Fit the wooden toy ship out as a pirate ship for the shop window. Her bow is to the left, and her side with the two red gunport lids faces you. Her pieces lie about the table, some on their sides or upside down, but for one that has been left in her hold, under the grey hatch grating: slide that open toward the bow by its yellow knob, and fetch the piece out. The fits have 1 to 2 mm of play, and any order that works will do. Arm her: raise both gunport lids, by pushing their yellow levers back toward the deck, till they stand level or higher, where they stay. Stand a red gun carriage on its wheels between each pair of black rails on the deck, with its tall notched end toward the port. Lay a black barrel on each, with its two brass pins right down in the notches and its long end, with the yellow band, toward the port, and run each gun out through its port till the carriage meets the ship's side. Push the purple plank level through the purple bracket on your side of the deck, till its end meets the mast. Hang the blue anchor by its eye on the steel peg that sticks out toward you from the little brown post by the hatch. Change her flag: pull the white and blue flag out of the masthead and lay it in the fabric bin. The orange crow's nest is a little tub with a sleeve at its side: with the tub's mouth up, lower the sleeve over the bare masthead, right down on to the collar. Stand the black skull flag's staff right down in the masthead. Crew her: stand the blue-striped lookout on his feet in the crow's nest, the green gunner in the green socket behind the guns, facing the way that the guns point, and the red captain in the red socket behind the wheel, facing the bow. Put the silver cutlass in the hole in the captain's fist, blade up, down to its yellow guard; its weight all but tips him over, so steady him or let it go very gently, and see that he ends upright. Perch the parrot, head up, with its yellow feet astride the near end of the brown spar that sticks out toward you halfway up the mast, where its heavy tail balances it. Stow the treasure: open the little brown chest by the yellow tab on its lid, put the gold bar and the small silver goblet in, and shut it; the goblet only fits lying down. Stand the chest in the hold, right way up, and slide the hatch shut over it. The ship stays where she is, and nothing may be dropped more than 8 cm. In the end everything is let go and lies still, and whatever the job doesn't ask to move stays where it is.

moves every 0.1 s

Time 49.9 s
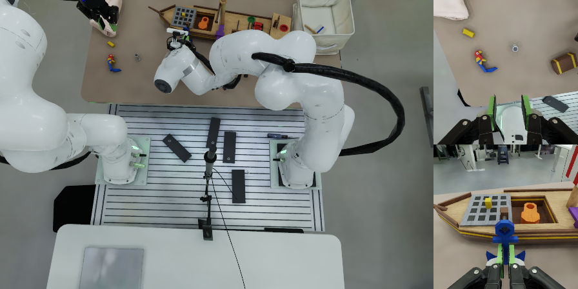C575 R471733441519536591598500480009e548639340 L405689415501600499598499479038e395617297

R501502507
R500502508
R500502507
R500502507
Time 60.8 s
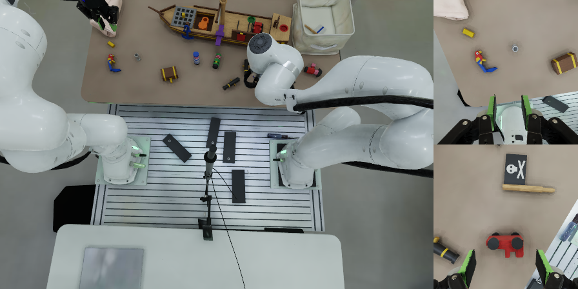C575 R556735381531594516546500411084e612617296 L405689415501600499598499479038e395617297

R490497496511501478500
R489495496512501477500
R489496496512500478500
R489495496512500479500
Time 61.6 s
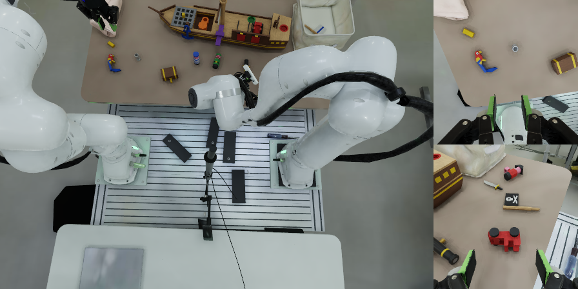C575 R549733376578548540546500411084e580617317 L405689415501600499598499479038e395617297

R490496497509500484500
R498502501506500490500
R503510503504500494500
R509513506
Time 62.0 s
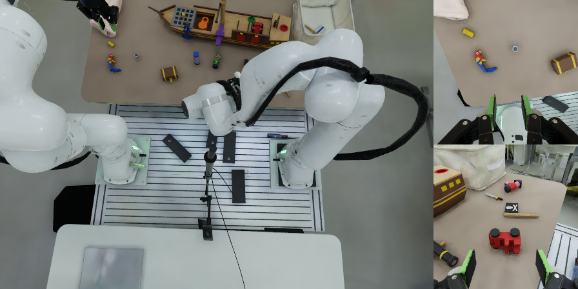C575 R548735376584534543546500411084e569621326 L405689415501600499598499479038e395617297

R509513506
R506508504
R502502502
hold
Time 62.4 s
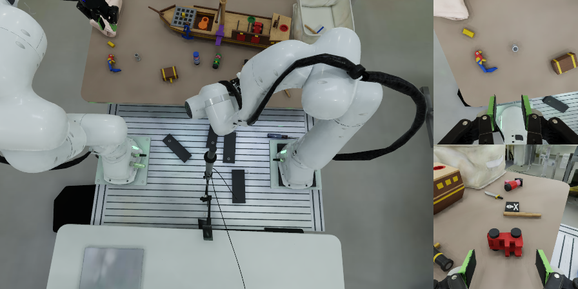C575 R551738378584533543546500411084e569622328 L405689415501600499598499479038e395617297

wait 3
R505504503501499500500
R510510507502498500500
R515515509
R514515509
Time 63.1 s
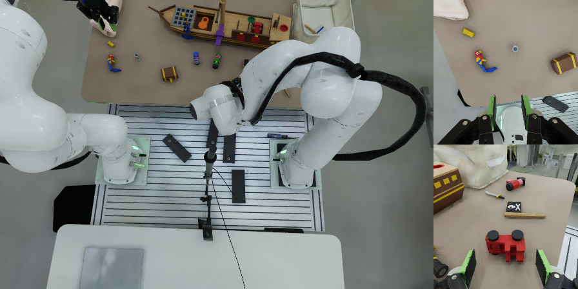C575 R555741380583532545547502412084e568622329 L405689415501600499598499479038e395617297

R511511507
R509510506
R507508504
R505506504
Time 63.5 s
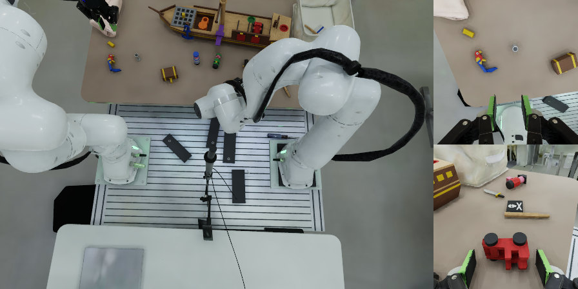C575 R558744382583533545547502412084e568623330 L405689415501600499598499479038e395617297

R502503502
hold
hold
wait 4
R501500500500500500460
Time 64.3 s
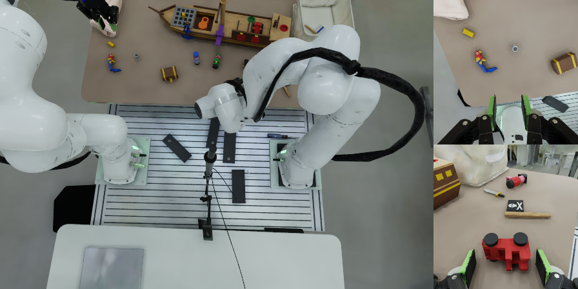C575 R558745382583533545547502412083e568623331 L405689415501600499598499479038e395617297

R500500500500500500460
R500500500500500500460
R500500500500500500460
R500500500500500500460
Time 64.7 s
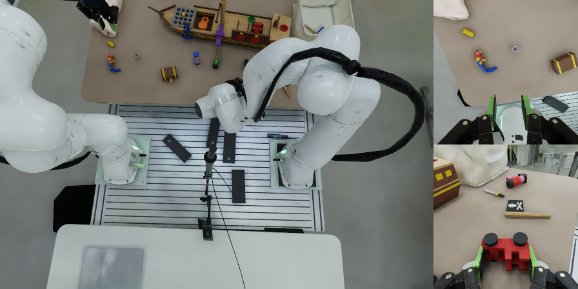C575 R559745382583533545547502412059e568623330 L405689415501600499598499479038e395617297

R500500500500500500460
R500488501500500500460
R500477501500500501460
R497468509499501507490
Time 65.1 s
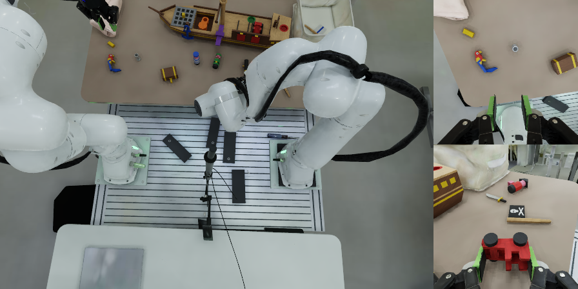C575 R558739383582534545547503412059e573621326 L405689415501600499598499479038e395617297

R495469516499501512490
R492465531498502520490
R490461538498503525490
R488458542498504528490
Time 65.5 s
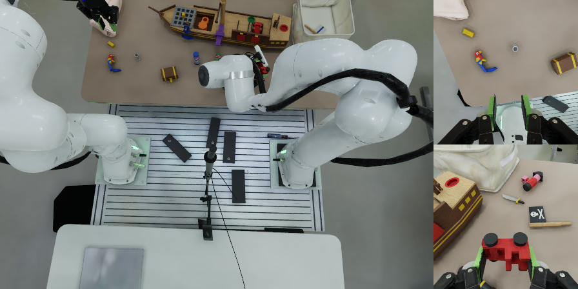C575 R554726395572555543542515411059e587615314 L405689415501600499598499479038e395617297

R488462541497505527490
R486472540496506527490
R486475540496506527490
R486483538495506526490
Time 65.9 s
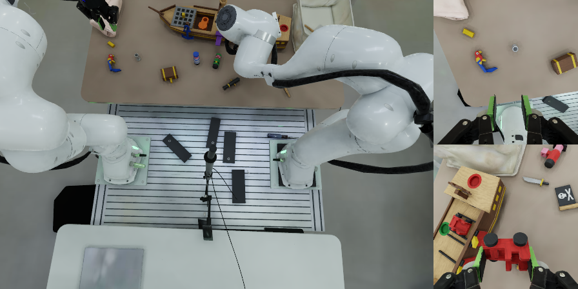C575 R549711415544583535523527406059e596614309 L405689415501600499598499479038e395617297

R485488537494506526490
R485495538493507526490
R485499538493508526490
R484501537492508526490
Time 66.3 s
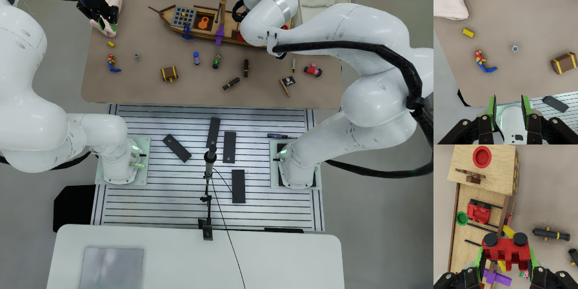C575 R544709429517595525504524403059e596615314 L405689415501600499598499479038e395617297

R484500538492507526490
R484499537491507525490
R484500536490508525490
R486502532491506521490
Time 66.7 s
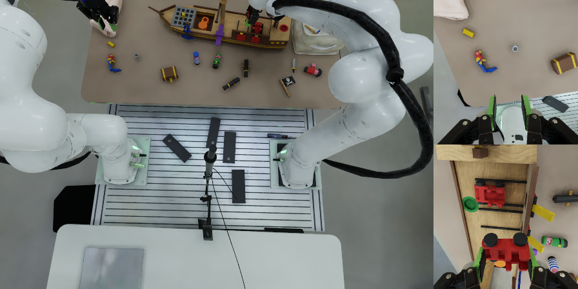C575 R539710446480597512483509402059e592617329 L405689415501600499598499479038e395617297

R488504527492504517490
R489520521495502510490
R490534519497501506490
R493542514
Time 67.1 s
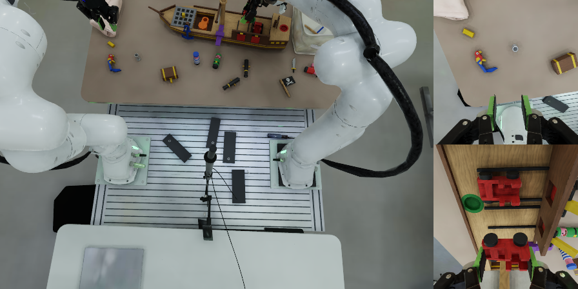C575 R536720455468595506479500402059e588621340 L405689415501600499598499479038e395617297

R494536510
R497524504
R498518501
R498508499
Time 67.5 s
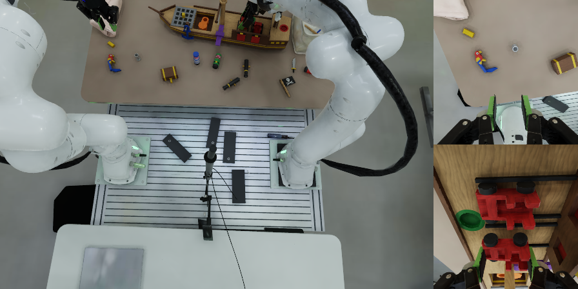C575 R535731457468594506479499402059e585624346 L405689415501600499598499479038e395617297

R498501499
R498498500
R499498500
R498499499
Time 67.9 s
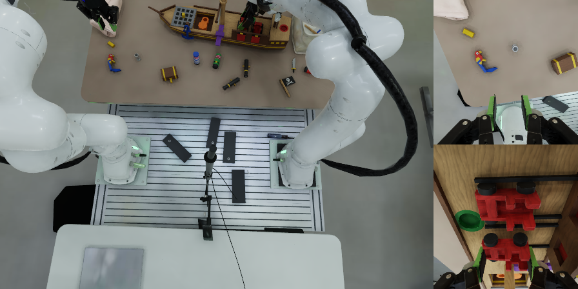C575 R535731457468594507479500402059e585624346 L405689415501600499598499479038e395617297

hold
hold
hold
hold
R499502500500499501490
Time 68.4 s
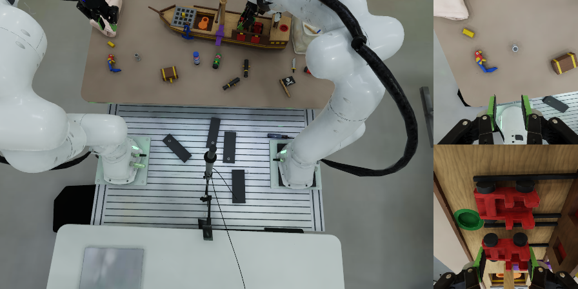C575 R535731457467594507479500402059e585624346 L405689415501600499598499479038e395617297

R498505500500499503490
R499507500
R500507501
R499506501
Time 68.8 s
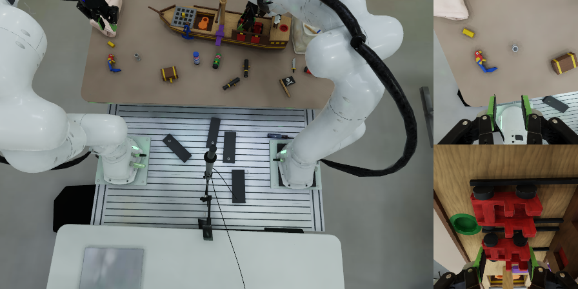C575 R534733456465593506480499402059e585624347 L405689415501600499598499479038e395617297

R499506501
R499506501
R499505501
R499502501
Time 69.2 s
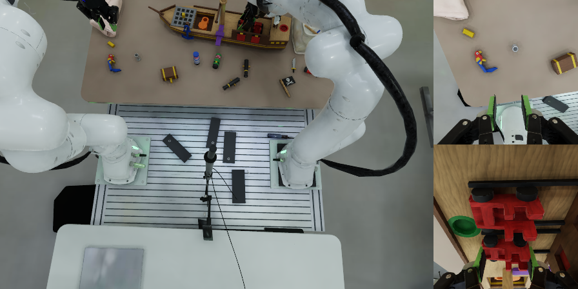C575 R534734456465593506480499402059e585625347 L405689415501600499598499479038e395617297

R499502501
R499502501
R499502501
R499502501
R499502501
R499502501
R499502501
R499502501
R499502501
R499502501
R499502501500500500514
R499502501500500500510
R499502501500500500510
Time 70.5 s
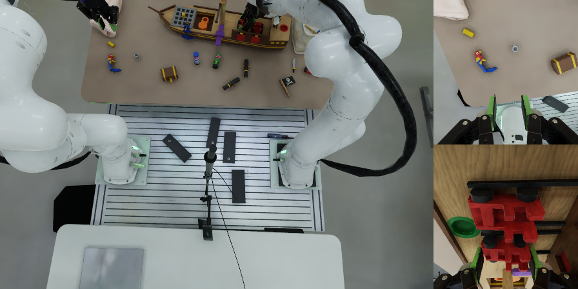C575 R534735456465593506480499402067e585625347 L405689415501600499598499479038e395617297

hold
R501485500
R501474499
R504469498
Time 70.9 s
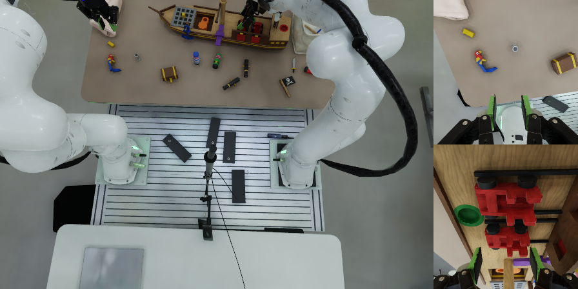C575 R534728457464593506480499402069e586623345 L405689415501600499598499479038e395617297

R506473498
R516478497
R525478495
R538475490
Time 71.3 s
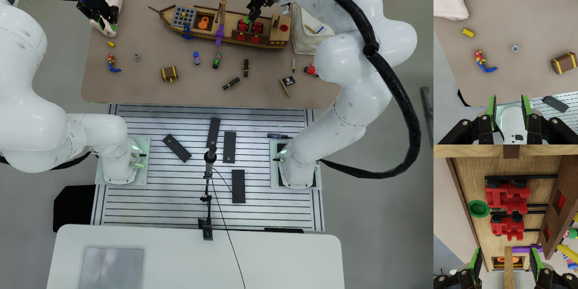C575 R541718456464593506480499402069e590621340 L405689415501600499598499479038e395617297

R543473488
R544478484501500501500
R542485480501501502500
R543495473501502504500
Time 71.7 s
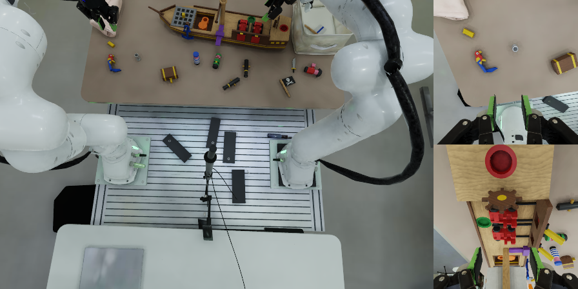C575 R559710449462592508479500402069e597617328 L405689415501600499598499479038e395617297

R546497468502502506500
R552499463502503507500
R554500460503503507500
R554500459503503508500
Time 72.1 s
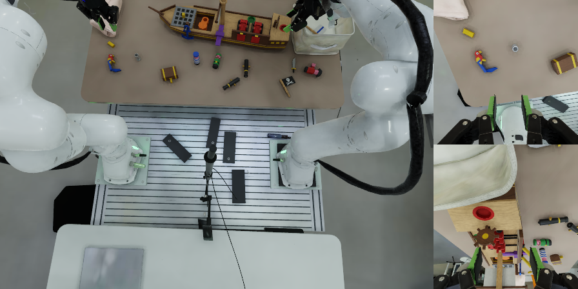C575 R581709434454588513474501403069e605615312 L405689415501600499598499479038e395617297

R554501459502503508500
R554500459502503508500
R553500461502503507500
R548501464501502506500
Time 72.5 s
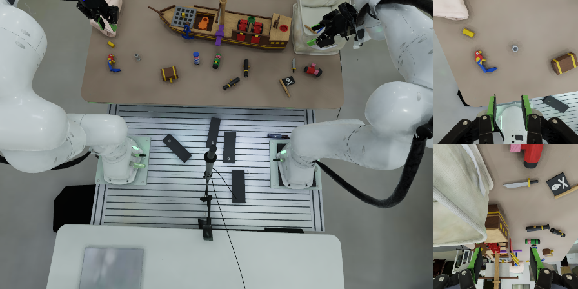C575 R603709418445581519469501405069e610616297 L405689415501600499598499479038e395617297

R542501468501501506500
R531506477501501504500
R526511481501501503500
R518519485
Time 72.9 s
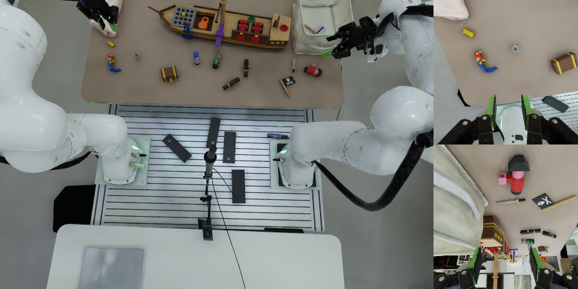C575 R616712409441578521467501405069e611617293 L405689415501600499598499479038e395617297

R516524487500500501500
R512534491
R510540493
R503539497
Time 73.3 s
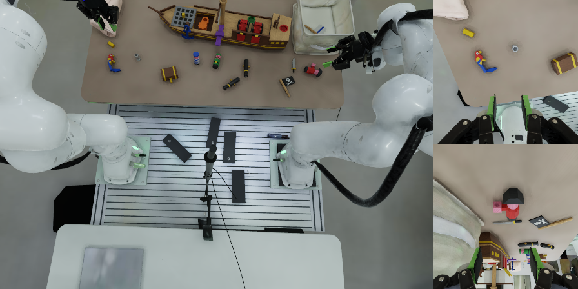C575 R621725404440577521467500405069e612616299 L405689415501600499598499479038e395617297

R498533500
R494524503
R494520502
R496510502
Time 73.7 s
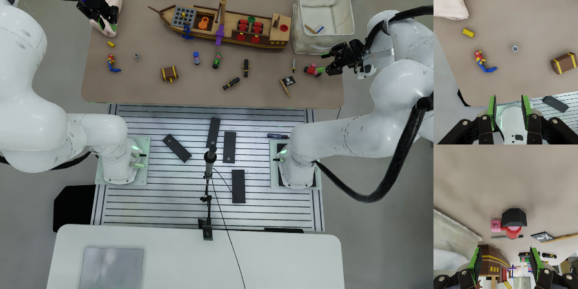C575 R619735405440577521468500405069e612616306 L405689415501600499598499479038e395617297

R499504500
hold
hold
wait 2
R495507500500500501509
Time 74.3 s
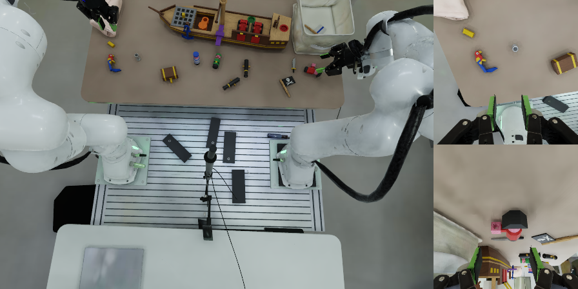C575 R619736405440577521467500405070e612616307 L405689415501600499598499479038e395617297

R492515501500500502509
R490520503500500501507
R492520505
R492515505
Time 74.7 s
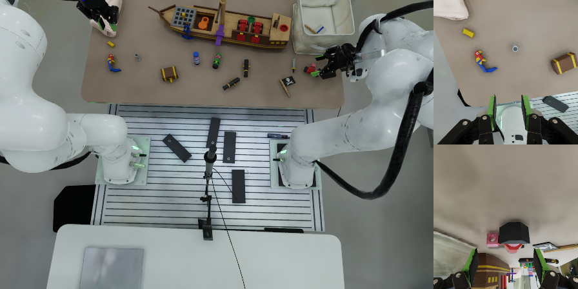C575 R615743406439576521468500405078e612616313 L405689415501600499598499479038e395617297

R494514503
R496510502
R497507502
R498503502
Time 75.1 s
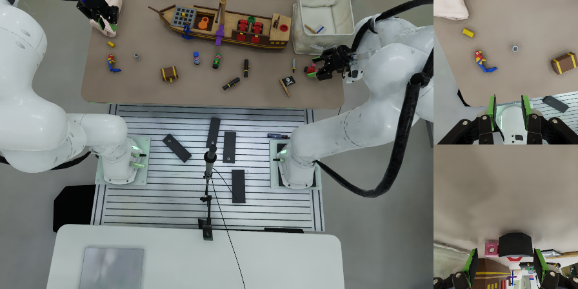C575 R614746407439576521468500405078e611616317 L405689415501600499598499479038e395617297

R499502501
hold
hold
hold
R500501500500501500460
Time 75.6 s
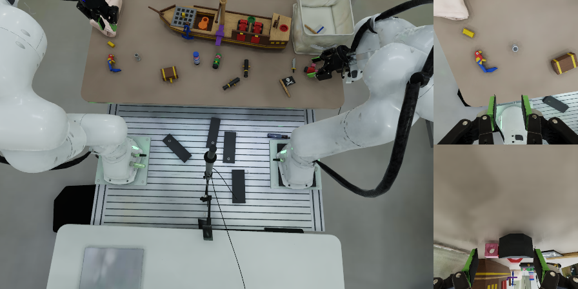C575 R613746407439576521467500405077e611616317 L405689415501600499598499479038e395617297

R500501500500500500460
R500500500500500500460
R500500500500500500460
R501500500500500500460
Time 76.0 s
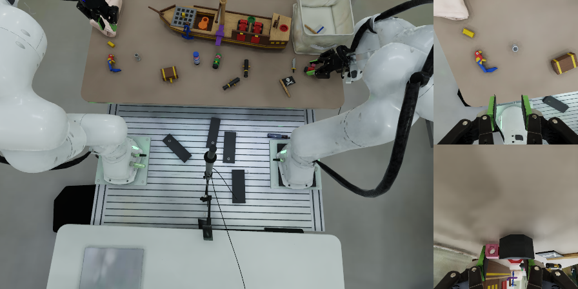C575 R613746407439576521467500406052e611616317 L405689415501600499598499479038e395617297

R500500500500500500460
R500488500500500500460
R499477500500500500460
R490475495503494499490
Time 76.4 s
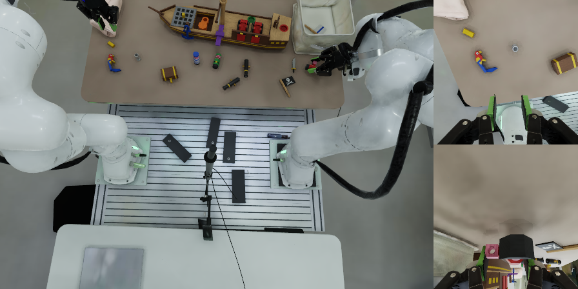C575 R613741407439576521469501405052e612616311 L405689415501600499598499479038e395617297

R482483488506488497490
R465491481512479495490
R454488477517472494490
R448487474519469495490
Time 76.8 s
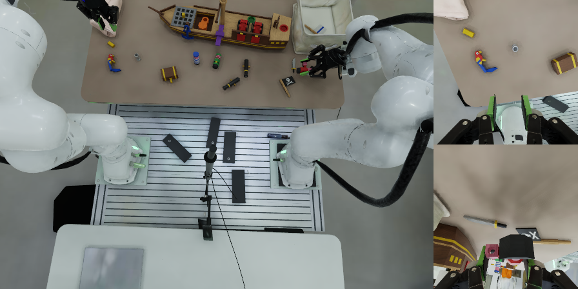C575 R597735400438577515504522402052e613617297 L405689415501600499598499479038e395617297

R451489475519469495490
R457491480519468497490
R461492482519468497490
R470493487519468499490
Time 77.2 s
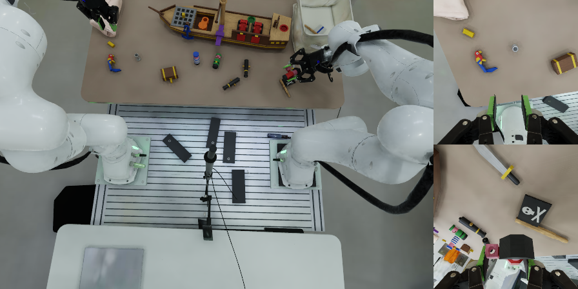C575 R580731392437577506548546425052e616620287 L405689415501600499598499479038e395617297

R475494489520468499490
R483497493520468501490
R487499496520469502490
R491500498519469503490
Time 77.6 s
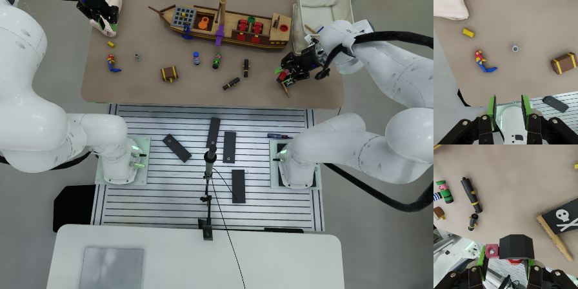C575 R573730389435576500571561466052e620621288 L405689415501600499598499479038e395617297

R491501499519468503490
R491500499520468504490
R491500499520469504490
R492500498520469506490e505499513
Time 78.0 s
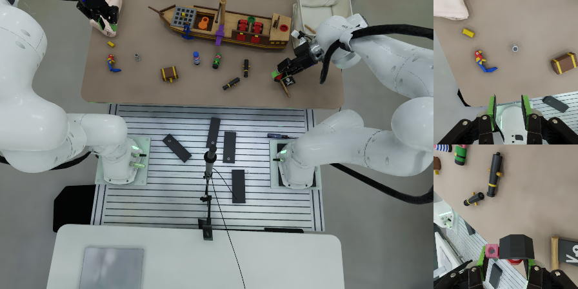C575 R568730389434574490570566528052e624620295 L405689415501600499598499479038e395617297

R491500498520469506490e503498515
R492501499520469508490
R490500498520470508490
R491502496520470509490
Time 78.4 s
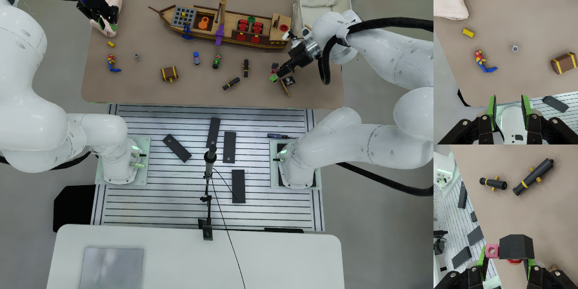C575 R564730388433571481539556573052e626620300 L405689415501600499598499479038e395617297

R491503495520470510490
R491504493520470511490
R492505493520471512490
R491505491521471512490
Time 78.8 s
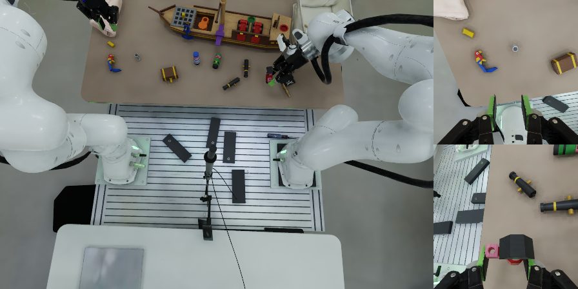C575 R560732385432568472493532595052e630621305 L405689415501600499598499479038e395617297

R491506490520472513490
R492505491517477512490
R493505493514481511490
R495508496510487507490
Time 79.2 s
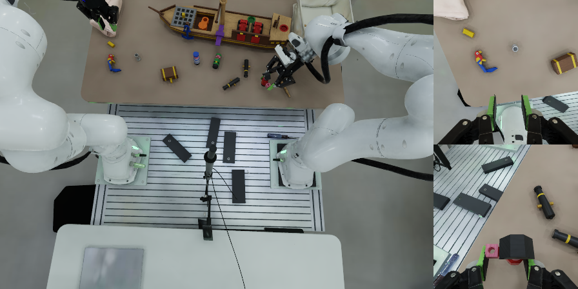C575 R556733381431564466459505591052e634622309 L405689415501600499598499479038e395617297

R497513497506492504490
R499518499503496502490
R499519500
R499511501
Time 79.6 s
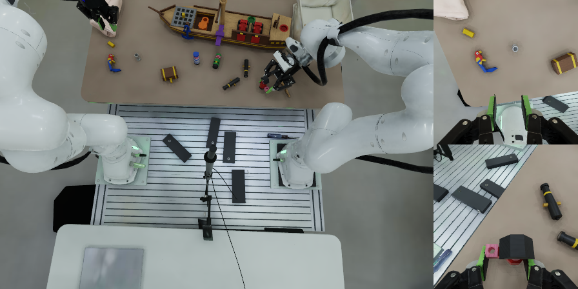C575 R556739381432564464454501589052e633622314 L405689415501600499598499479038e395617297

R499504500
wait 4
R500502500
R500505500500499500490
R500508500
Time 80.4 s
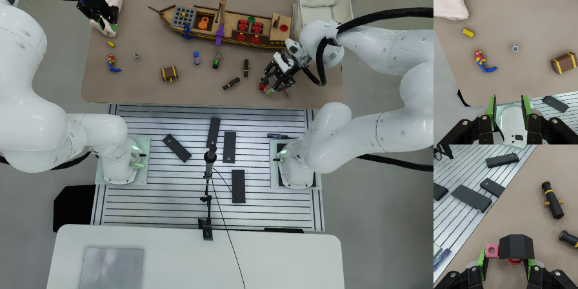C575 R556741381431563464454500589052e633622316 L405689415501600499598499479038e395617297

R499508501
R499504502
R500501502
hold
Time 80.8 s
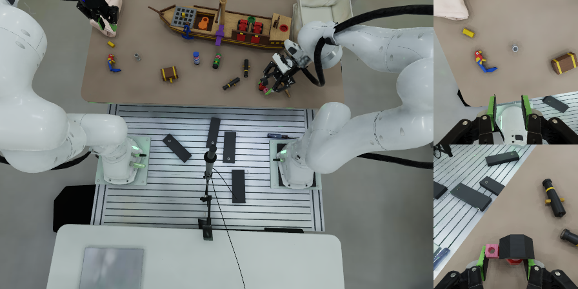C575 R556743381432564464454500589052e631622318 L405689415501600499598499479038e395617297

hold
hold
hold
hold
hold
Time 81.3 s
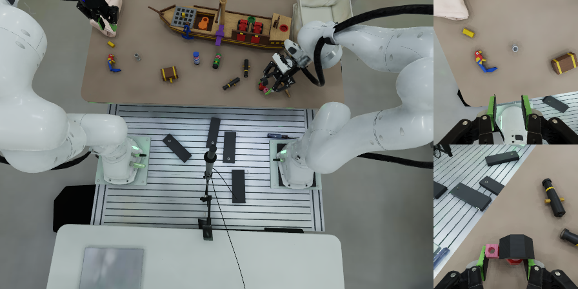C575 R556743381432564464453500589052e631621318 L405689415501600499598499479038e395617297

hold
hold
R500500500500500500516
R500500500500500500516
R500500500500500500516
